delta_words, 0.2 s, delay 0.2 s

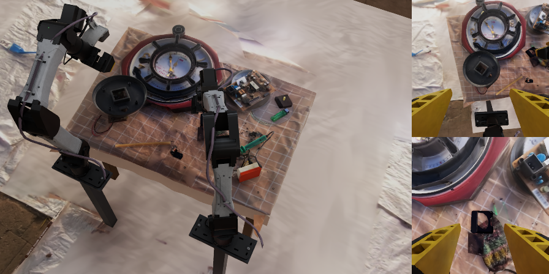R 9 1199 898, -4 89 45, 100 3 1, 70. L -361 967 927, 23 88 42, 86 2 -51, 93. Camera 1281, 0 84 54, 100 0 0

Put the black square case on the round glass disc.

R down 31 near 12 tipnear 4 cw 1 tipright 1 open 1 L right 0 tipaway 0 open 1
